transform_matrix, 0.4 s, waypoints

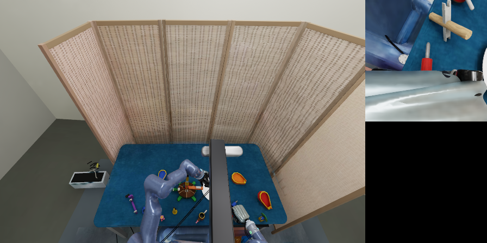R 260 -257 40, -11 49 -86, 89 43 13, 15, tips -32 87 128, -30 126 130, -28 83 92, -42 84 79, -72 97 93. L 359 -88 299, -63 -68 -38, 66 -20 -73, 13, tips 15 86 121, 13 122 123, 15 85 84, 29 85 71, 58 99 87. Camera -56 73 1302, 70 4 -72, 5 -100 0
right matrix: -0.435 0.893 -0.113 0.260 0.757 0.431 0.492 -0.257 0.488 0.129 -0.863 0.040; gripper: 0.015; thumb: -0.032 0.087 0.128; index: -0.030 0.126 0.130; middle: -0.028 0.083 0.092; ring: -0.042 0.084 0.079; little: -0.072 0.097 0.093
left matrix: -0.423 0.656 -0.625 0.359 0.703 -0.198 -0.683 -0.088 -0.572 -0.729 -0.377 0.299; gripper: 0.013; thumb: 0.015 0.086 0.121; index: 0.013 0.122 0.123; middle: 0.015 0.085 0.084; ring: 0.029 0.085 0.071; little: 0.058 0.099 0.087

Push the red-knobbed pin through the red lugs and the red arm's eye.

right matrix: -0.432 0.895 -0.114 0.259 0.759 0.429 0.491 -0.258 0.488 0.126 -0.864 0.040; gripper: 0.000
left matrix: -0.857 0.319 -0.405 0.318 0.379 -0.143 -0.914 -0.059 -0.350 -0.937 0.002 0.247; gripper: 0.000; thumb: 0.016 0.085 0.121
